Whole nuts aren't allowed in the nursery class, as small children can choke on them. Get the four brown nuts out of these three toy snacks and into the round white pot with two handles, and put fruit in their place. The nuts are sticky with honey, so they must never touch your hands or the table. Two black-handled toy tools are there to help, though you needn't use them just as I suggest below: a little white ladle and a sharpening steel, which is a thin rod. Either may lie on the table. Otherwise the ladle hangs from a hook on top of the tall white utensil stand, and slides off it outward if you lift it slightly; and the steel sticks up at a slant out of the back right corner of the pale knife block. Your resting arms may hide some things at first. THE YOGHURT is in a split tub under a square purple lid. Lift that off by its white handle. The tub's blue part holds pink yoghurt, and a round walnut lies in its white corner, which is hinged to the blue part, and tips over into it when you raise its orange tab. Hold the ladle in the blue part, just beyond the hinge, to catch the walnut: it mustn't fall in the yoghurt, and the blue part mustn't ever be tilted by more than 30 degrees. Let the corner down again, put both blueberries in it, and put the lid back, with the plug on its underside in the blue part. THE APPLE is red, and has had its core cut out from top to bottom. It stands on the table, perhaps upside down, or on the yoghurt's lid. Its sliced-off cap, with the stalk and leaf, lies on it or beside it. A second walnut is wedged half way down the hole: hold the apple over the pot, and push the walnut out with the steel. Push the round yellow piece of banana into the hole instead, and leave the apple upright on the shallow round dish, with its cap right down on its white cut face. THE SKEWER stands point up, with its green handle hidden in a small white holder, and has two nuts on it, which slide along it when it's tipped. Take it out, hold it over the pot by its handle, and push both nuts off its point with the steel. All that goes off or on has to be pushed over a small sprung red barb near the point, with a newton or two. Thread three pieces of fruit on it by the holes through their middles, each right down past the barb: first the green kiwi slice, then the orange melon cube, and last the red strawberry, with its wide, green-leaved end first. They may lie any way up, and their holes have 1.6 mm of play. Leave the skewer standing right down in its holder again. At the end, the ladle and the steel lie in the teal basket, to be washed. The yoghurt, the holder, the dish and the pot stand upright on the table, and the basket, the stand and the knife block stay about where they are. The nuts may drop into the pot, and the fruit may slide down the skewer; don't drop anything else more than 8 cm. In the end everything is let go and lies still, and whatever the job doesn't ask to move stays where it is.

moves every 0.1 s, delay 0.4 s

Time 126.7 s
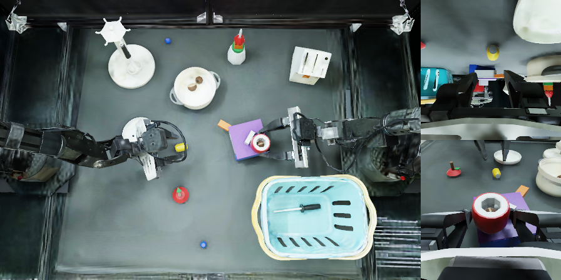C578 R534696288409541493508501400049 L482701288579558521474500597043

hold
hold
hold
hold
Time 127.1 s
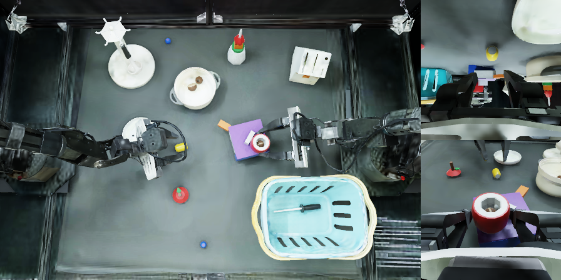C578 R534696288409541493508501400049 L482701288579558521474500597043

hold
R500495500 L500502500
R500491500 L500504500500499500500
R500481500 L500510500500498499500
R499472500 L500516499
R494469505 L500520498
R490472509501501500490 L501521496
R480480519501504499490 L500517496
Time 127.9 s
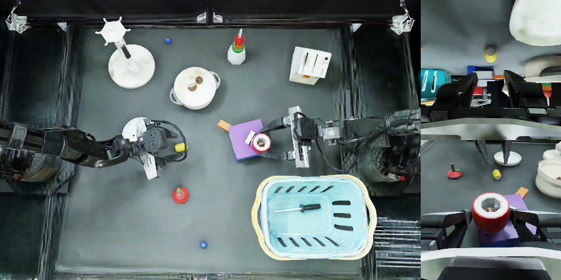C578 R534694288409541493508500400049 L481702289579558523473499596043

R471485526501505499490 L500513496
R461491536501507498490 L500507496
R454494542500508498490 L500503496
R452499547500509498490 L500501496
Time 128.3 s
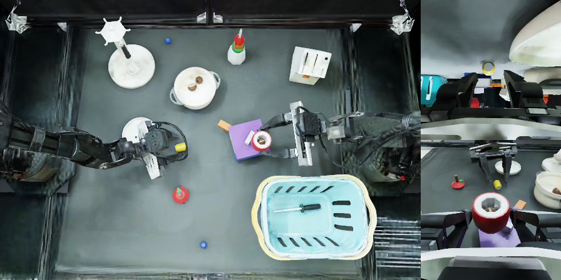C578 R533686288409541492509499400049 L481708290578557525470500596043

R451501549500509499490 L501500496
R453502551500509499490 L500500496
R455503552500509499490 L500499497
R461505548500508499490 L501499497
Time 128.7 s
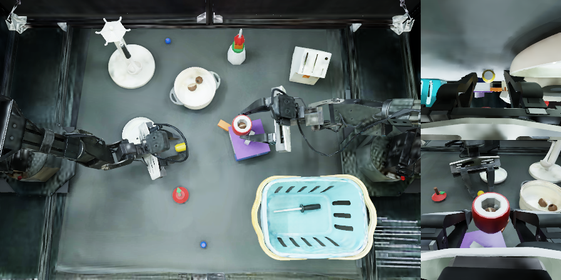C578 R519683299410543498502500400049 L481712290578557524471499596043

R466506545500508500490 L500500498
R473505539500507500490
R477503534501506500490
R482500528501505500490
